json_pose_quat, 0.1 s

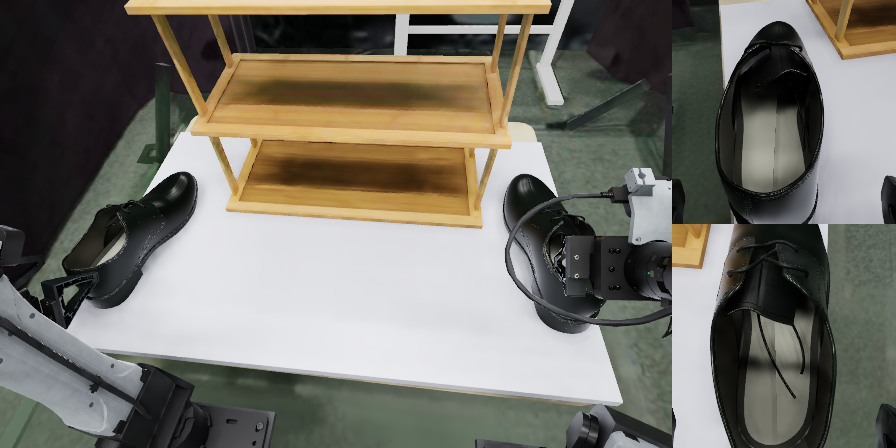R 236 -269 122, 62 7 -78, 9 -100 -2, 97. L 162 446 110, 87 -19 -45, -20 -98 2, 98. Camera -83 -5 561, 62 13 -77, 13 -99 -6
{"right": {"position": [0.236, -0.269, 0.122], "rotation": [0.025, -0.943, -0.041, -0.330], "gripper": 0.097}, "left": {"position": [0.162, 0.446, 0.110], "rotation": [0.059, 0.849, -0.082, 0.519], "gripper": 0.098}}

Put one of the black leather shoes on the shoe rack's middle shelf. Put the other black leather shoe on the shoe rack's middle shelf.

{"right": {"position": [0.235, -0.268, 0.104], "rotation": [0.024, -0.929, -0.046, -0.367], "gripper": 0.098}, "left": {"position": [0.188, 0.448, 0.093], "rotation": [0.058, 0.818, -0.089, 0.566]}}
